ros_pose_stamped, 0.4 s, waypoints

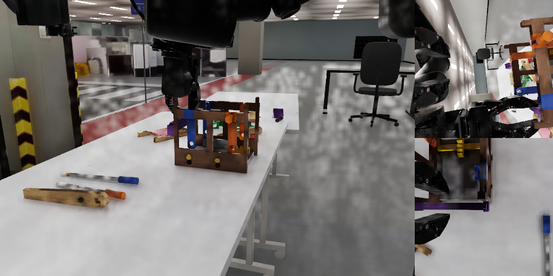R 506 -50 136, -2 -1 -100, 100 -4 -2, 34. L 385 41 324, -9 -99 -13, 99 -10 10, 37. Camera 174 842 318, 27 -92 -27, -96 -28 0
right_pose: {position: {x: 0.5057, y: -0.0500, z: 0.1363}, orientation: {x: -0.721, y: -0.693, z: 0.012, w: 0.003}}
right_gripper: {position: 0.0340}
left_pose: {position: {x: 0.3853, y: 0.0406, z: 0.3236}, orientation: {x: 0.579, y: 0.477, z: -0.466, w: 0.469}}
left_gripper: {position: 0.0371}

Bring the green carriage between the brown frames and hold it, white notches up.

right_pose: {position: {x: 0.5046, y: -0.0816, z: 0.2263}, orientation: {x: -0.718, y: -0.696, z: 0.001, w: 0.000}}
right_gripper: {position: 0.0336}
left_pose: {position: {x: 0.3845, y: 0.0407, z: 0.3235}, orientation: {x: 0.579, y: 0.477, z: -0.466, w: 0.469}}
left_gripper: {position: 0.0374}
